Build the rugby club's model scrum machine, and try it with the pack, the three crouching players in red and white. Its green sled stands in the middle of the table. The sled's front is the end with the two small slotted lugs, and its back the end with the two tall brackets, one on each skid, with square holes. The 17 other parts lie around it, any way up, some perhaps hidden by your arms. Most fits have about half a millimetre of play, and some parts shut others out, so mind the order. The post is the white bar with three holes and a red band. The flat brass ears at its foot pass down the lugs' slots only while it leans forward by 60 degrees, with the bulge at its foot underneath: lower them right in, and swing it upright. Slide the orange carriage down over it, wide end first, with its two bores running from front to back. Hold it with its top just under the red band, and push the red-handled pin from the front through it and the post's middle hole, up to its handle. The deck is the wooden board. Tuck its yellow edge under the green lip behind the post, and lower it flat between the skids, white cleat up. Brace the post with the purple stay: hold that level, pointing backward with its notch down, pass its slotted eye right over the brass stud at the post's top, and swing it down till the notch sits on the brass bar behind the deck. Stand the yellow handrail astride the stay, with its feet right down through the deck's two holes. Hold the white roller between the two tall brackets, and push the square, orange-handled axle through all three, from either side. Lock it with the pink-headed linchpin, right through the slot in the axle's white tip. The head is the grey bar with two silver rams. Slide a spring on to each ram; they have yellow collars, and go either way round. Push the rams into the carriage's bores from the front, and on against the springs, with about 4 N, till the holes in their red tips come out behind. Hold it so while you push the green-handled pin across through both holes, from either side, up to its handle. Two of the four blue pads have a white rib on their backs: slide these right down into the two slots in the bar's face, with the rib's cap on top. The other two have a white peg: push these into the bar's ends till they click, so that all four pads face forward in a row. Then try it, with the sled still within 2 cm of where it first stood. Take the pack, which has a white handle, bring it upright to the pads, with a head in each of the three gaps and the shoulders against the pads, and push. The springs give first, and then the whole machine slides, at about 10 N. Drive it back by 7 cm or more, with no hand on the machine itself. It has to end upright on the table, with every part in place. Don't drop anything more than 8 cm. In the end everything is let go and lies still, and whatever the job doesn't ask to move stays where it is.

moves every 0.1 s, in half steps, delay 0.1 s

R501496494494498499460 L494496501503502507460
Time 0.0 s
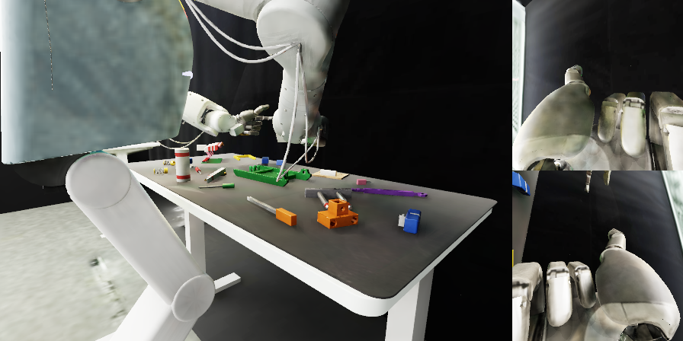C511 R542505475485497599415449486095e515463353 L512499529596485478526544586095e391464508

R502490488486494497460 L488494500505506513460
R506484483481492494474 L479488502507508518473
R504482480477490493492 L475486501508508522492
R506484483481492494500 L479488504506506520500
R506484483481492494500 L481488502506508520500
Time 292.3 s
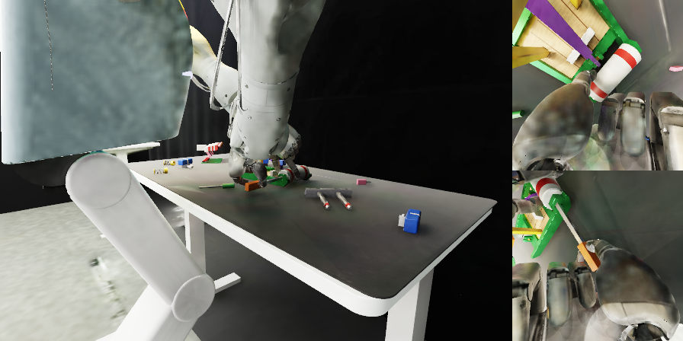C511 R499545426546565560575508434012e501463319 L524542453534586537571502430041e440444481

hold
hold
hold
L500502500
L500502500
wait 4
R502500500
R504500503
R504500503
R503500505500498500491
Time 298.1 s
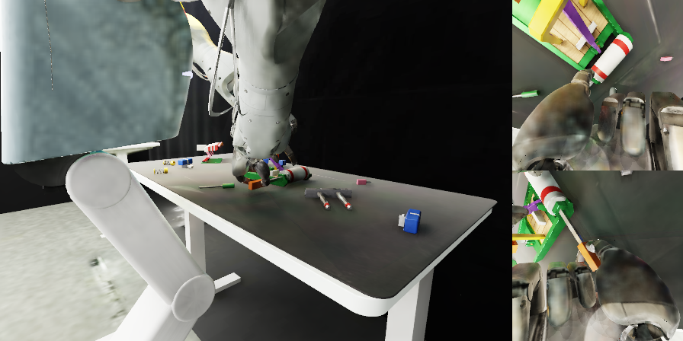C511 R501545428547565559574508433012e499465319 L519529448534586537571502430050e438434485

L498492500
hold
hold
hold
L514498501495494497500e500508502
L549488500478480487500e500526502
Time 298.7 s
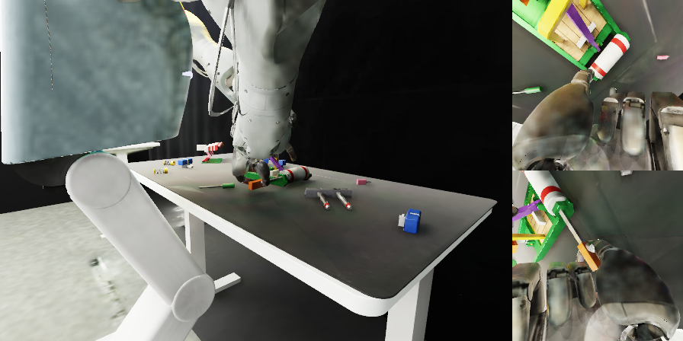C511 R501545428547565559574508433012e499465319 L520527448534586537572501430050e437433486

L588474508460460475500e498548502
L611468537449442469500e496564501
L612472579443428468500e493576496
L595486624441418469500e487580495
L561508656446416472500e483578492
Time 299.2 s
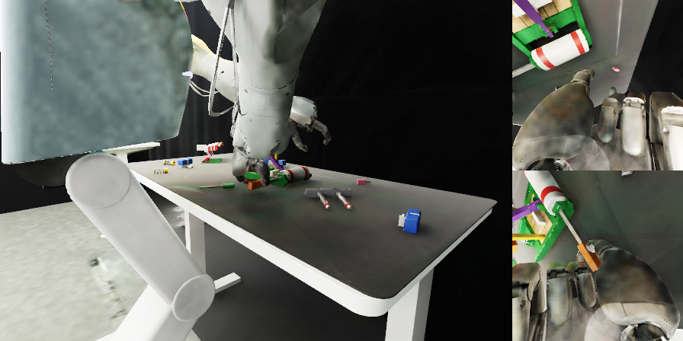C511 R501545428547565559574508433012e499465319 L544521460543588519590460482050e436447486

L523528662457422479500e482568490
L496536638468436485500e484552490
L488528587481460492500e489532494
L494512529493486496500e496512497
L499502504
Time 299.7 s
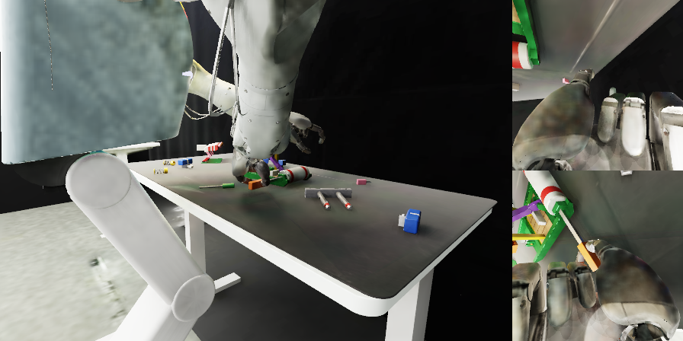C511 R501545428547565559574508433012e499465319 L548527492546587518575451544050e433461484

hold
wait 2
R504500503
R505500505
R505500505
R505500505
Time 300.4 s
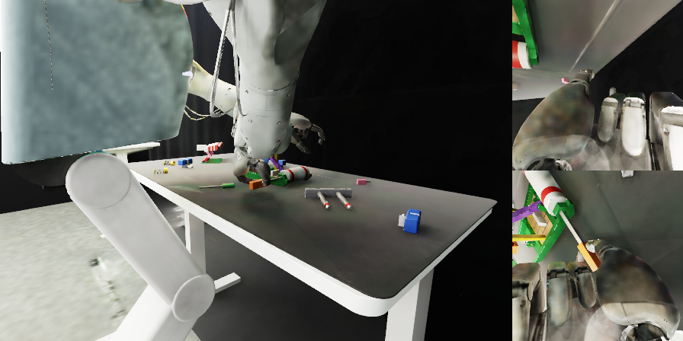C511 R502545428547565559574508433012e499466319 L548527492547587518575451544050e433461484

R505500505
R505498505
R505498505e490514498
R507500508e488516498
R505502507
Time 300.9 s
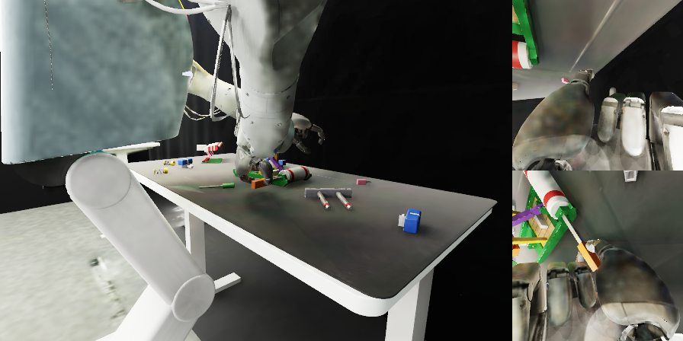C511 R504545430547565559574508433012e499467320 L548527492547587518575451544050e433461484

R505500505
R504500503
R505500505
R505500505
R505500505e490514500
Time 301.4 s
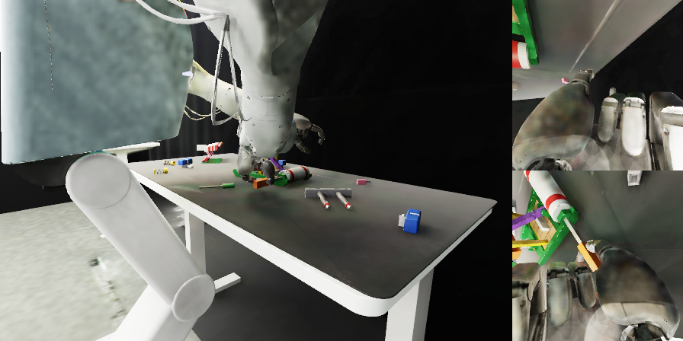C511 R505545431547565559574508433012e498469321 L548527492547587518575451544050e433461484

R505500505500498502491e488516500
R503500505
R503500505
R505500505
R505500507
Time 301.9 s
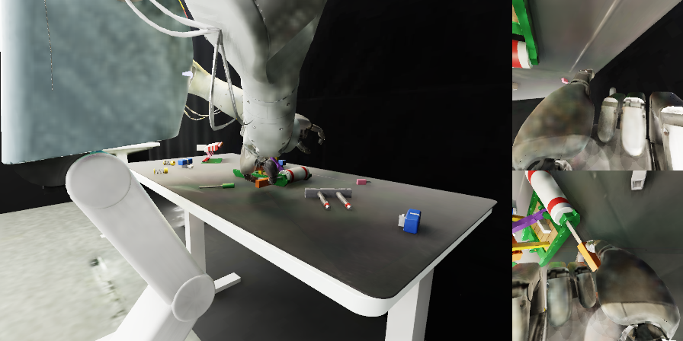C511 R506545432546566559574508433012e497471321 L548527492547587518575451544050e433461484

R503500505
R503500505e488516500
R505500505e485518501
R503500505
R505500507
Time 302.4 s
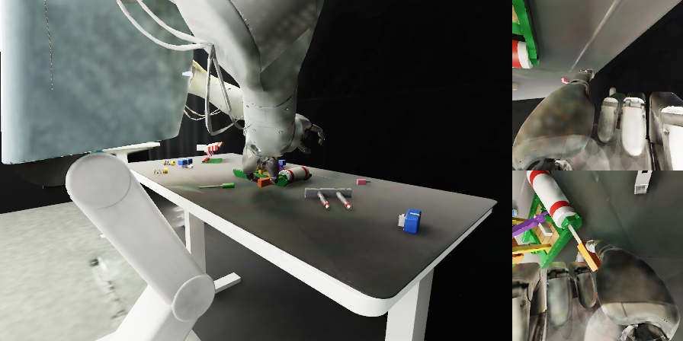C511 R508545433546566559574508433012e495474321 L548527492547587518575451544050e433461484

R505500505
R503498505
R505498505e487516501
R505500507e485520503
R505500507
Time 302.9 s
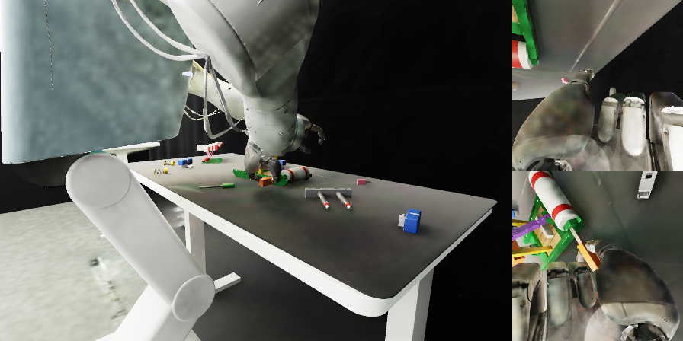C511 R509545435546566559574508433012e494475322 L548527492547587518575451544050e433461484

R505498505
hold
hold
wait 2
R501500504500498502491
R503498505
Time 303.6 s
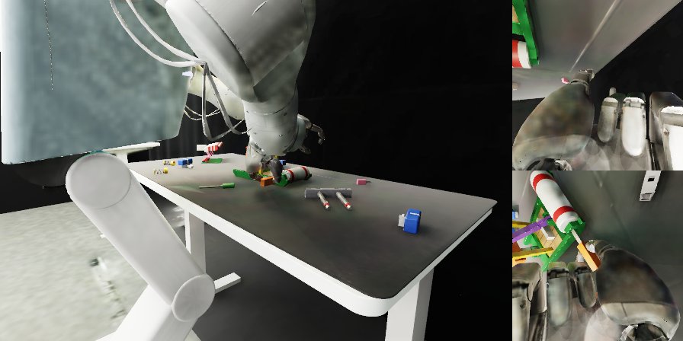C511 R510544436546566559574508434012e494477323 L548527492547587518575451544050e433461484

hold
hold
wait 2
R502500502
R503500505
R505500507
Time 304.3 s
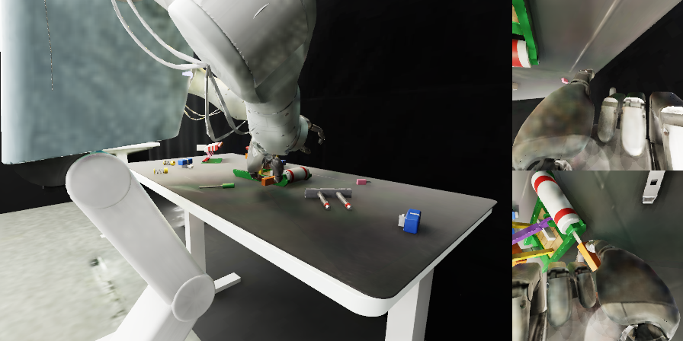C511 R510544436545566559575508434012e494477323 L548527492547587518575451544050e433461484

R505500505
R505500505e487516503
R500500500
R500500500
hold
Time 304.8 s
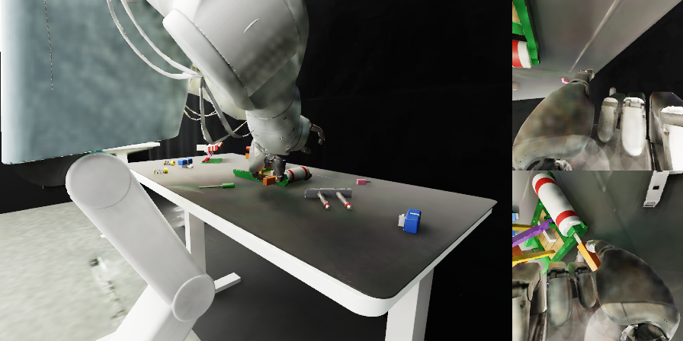C511 R511544437545566559575508434012e493479324 L548527492547587518575451544050e433461484

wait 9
R500502500
hold
hold
hold
hold
hold
R502502500
hold
R502500502
R504500503
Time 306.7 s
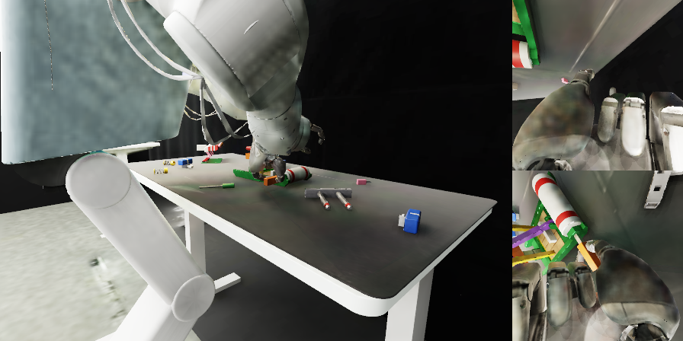C511 R512545437545566560575508434012e493480325 L548527492547587518575451544050e433461484

R505500505498498502491
R505500505495496505491e496512511
R505502505495498505491e496514511
R503502505
R503500505502502498491
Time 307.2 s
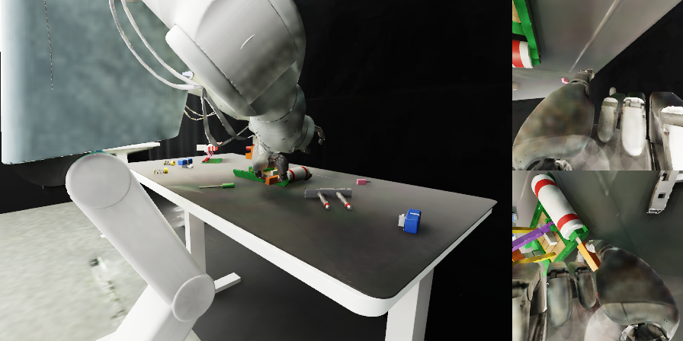C511 R513544439543569558575508435012e492481326 L548527492547587518575451544050e433461484

R503500505
R505500505500498500491
R500500500500500500491
R500500500
hold
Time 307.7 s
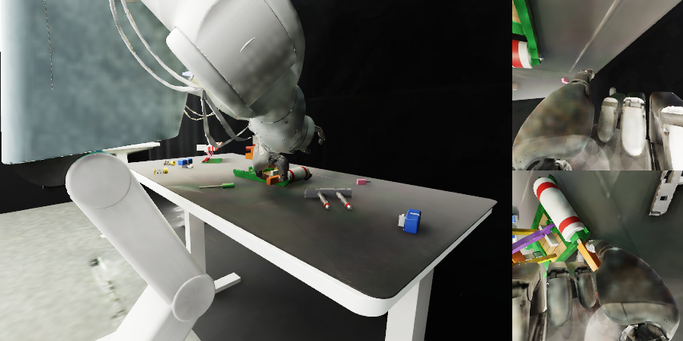C511 R514545439544568559575508434012e492482327 L548527492547587518575451544050e433461484

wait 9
R500500500
R502500502
R504500503
R504500503
R503500505
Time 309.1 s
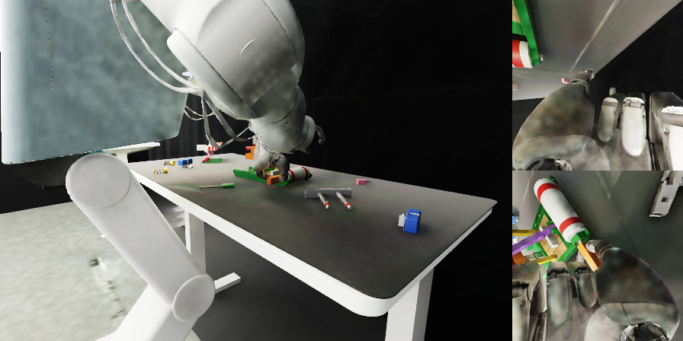C511 R514545440544568559575508434012e493482328 L548527492547587518575451544051e433461484

R505500505
R505500505
R505500505
R505500505
hold
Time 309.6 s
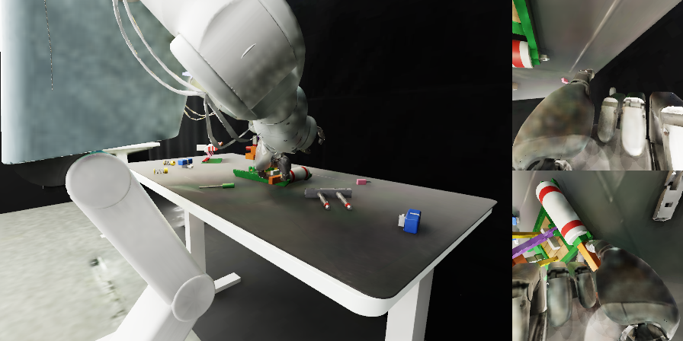C511 R516545441544568559575508434012e493482329 L548527492547587518575451544051e433461484

R500500500
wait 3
R502500500
R502500502
hold
R500500500
hold
R500500498
hold
R500500500500500500516
R500500500500500500516
R500500498500500500512
hold
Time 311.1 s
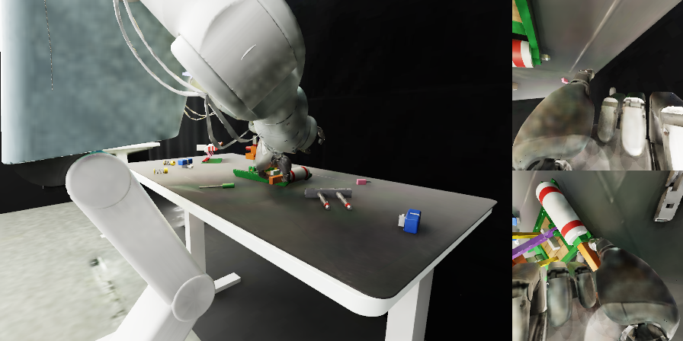C511 R516544441544568559575508434022e493483329 L548527492547587518575451544051e433461484

hold
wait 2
R498498498
R496496497
R496496497
R497496495
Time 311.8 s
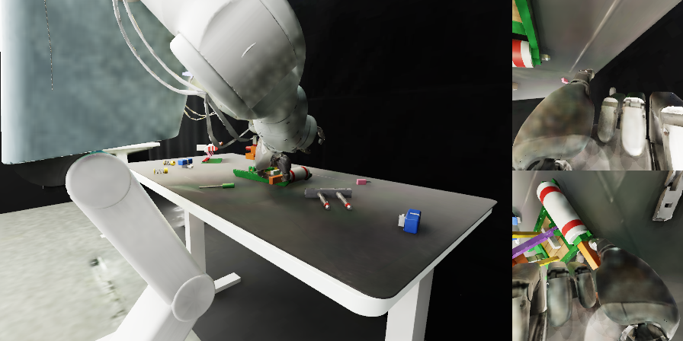C511 R515544441544568559575509434023e493482328 L548527492547587518575451544051e433461484

R497496495
R497494495
R497494495
R499496496
R499496496
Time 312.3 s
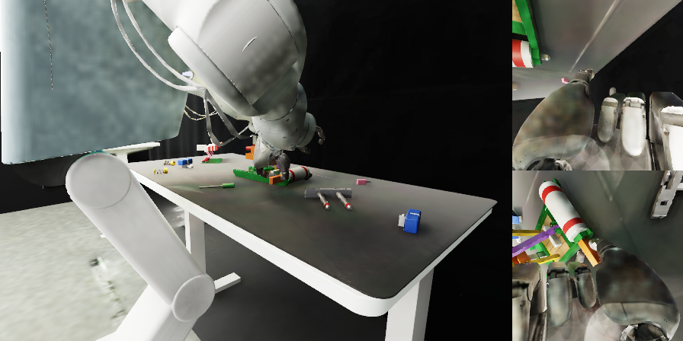C511 R514542440544568559575509434023e493481327 L548527492547587518575451544051e433461484

R497496495
R497496495
R497494495
R497494493
R497496493
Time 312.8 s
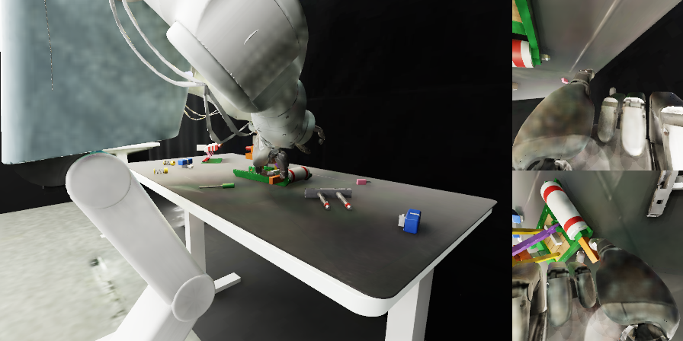C511 R514541439544568559575509434023e493480325 L548527492547587518575451544051e433461484

R499498496
R498496498
R496494497
R497494495
R497496493
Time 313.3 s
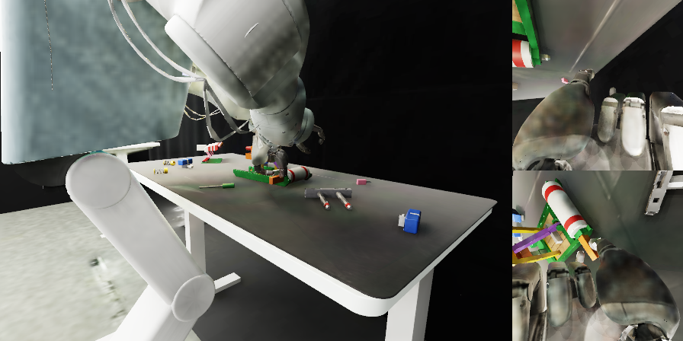C511 R513540438544568559575509434023e493479324 L548527492547587518575451544051e433461484

R497496495
R497494495
R497496495
hold
hold
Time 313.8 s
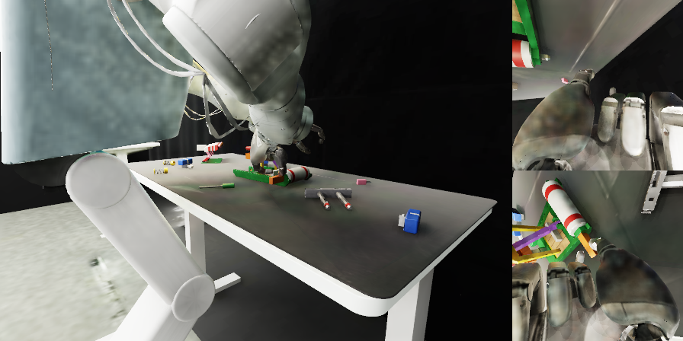C511 R512539436544568559575508434023e493478323 L548527492547587518575451544051e433461484

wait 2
R502498502e502500500
R509494508501498494500e505498503
R516488513505494487500e509494506
R521480519506492479500e515492507
R526474524507490475500e518488510
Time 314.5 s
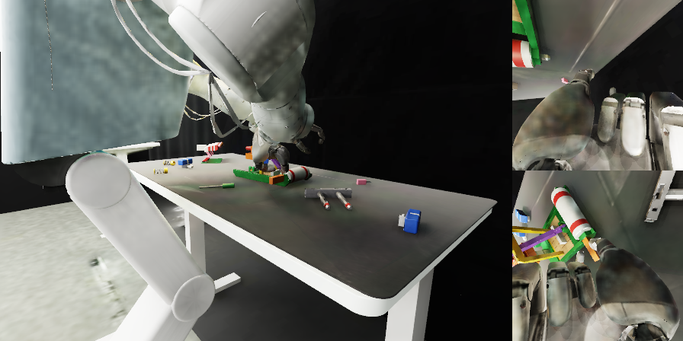C511 R515537439547563562577505437023e495477324 L548527492547587518575451544051e433461484

R531468529510486469500e522486513
R532462531511482466500e523484515
R532456533510480463500e527480516
R530452535511478459500e529476516
R528450534511474457500e527474516
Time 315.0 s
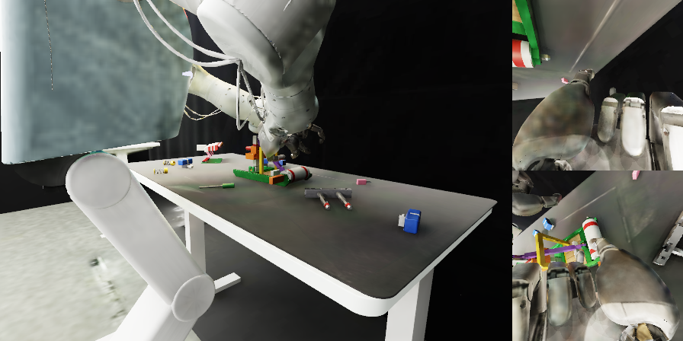C511 R523526448553538576585481451023e502472328 L548527492547587518575451544051e433461484

R524448532509472455500e527470516
R519448526507470455500e526468514
R518450522507468455500e526464512
R515456517503468456500e524462511
R512462511499468457500e521464508
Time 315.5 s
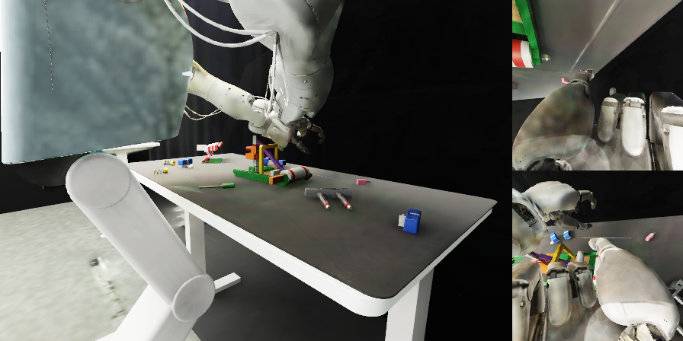C511 R528512455538512592581448473023e508463331 L548527492547587518575451544051e433461484

R511468504496466458500e519464506
R513474497494468460500e517462506
R514480491492470461500e514462503
R517486487489472465500e512466502
R518490481487476467500e508468500
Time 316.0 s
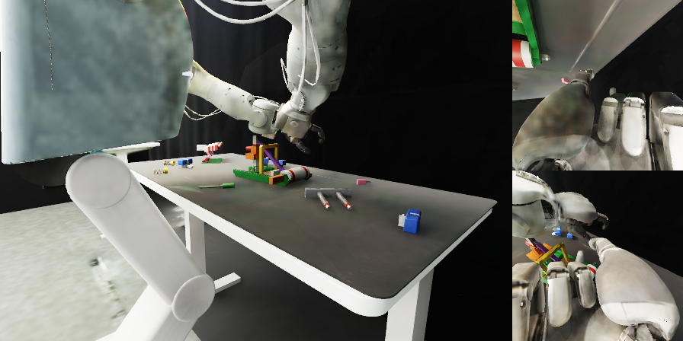C511 R532506454512508599560420499023e513453333 L548527492547587518575451544051e433461484

R521492478486478470500e507468497
R521496478485480474500e504472499
R523498476486484477500e505476497
R521498478488488481500e503480496
R518498481491492484500e501484496
